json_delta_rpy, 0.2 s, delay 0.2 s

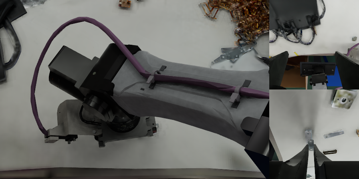R 177 -10 29, 0 -2 -100, 99 14 0, 9. L 270 305 306, 44 0 -90, 2 -100 1, 87. Camera 0 -2 703, 35 2 -94, 0 -100 -2

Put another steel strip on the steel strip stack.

{"right": {"grip": 0.00}}
